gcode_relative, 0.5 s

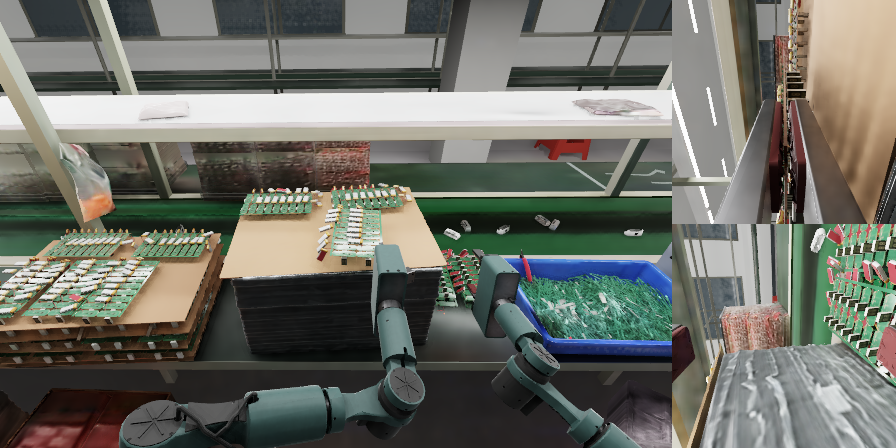R 729 -324 190, 98 -3 -22, -22 1 -98, 85. L 662 -82 302, 100 0 -1, -1 0 -100, 2. Base. Camera 157 2 715, 83 1 -56, 0 -100 -1

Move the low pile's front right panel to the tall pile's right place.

T1 G91 G1 X0.0 Y0.0 Z0.0 A0.0 B0.0 C0.0 S86.0
T2 G91 G1 X0.9 Y-2.8 Z-14.3 A-0.1 B-0.1 C0.1 S0.0
